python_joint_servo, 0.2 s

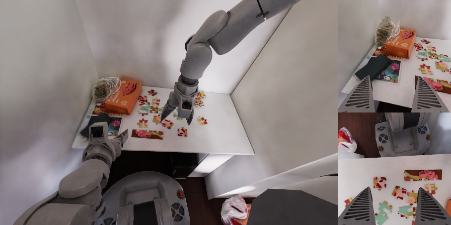R joints 84 -27 -158 -121 9 11 36, 392 -165 115, 0 0 -100, 23 97 0, 119. L joints 98 -2 25 -155 9 58 18, 375 117 84, 77 0 -64, 0 -100 0, 119. Base. Head -14 52. Camera 54 9 625, 59 -23 -77, -19 -97 15
right.servo_j([1.460, -0.472, -2.756, -2.104, 0.152, 0.200, 0.631])
right.gripper.move(0.119)
left.servo_j([1.705, -0.027, 0.443, -2.706, 0.151, 1.017, 0.306])
left.gripper.move(0.119)
base.move(0.000, 0.000, 0.000)
head.move(-0.242, 0.902)

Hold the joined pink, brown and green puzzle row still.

base.move(0.008, 0.001, 0.002)
head.move(-0.242, 0.900)
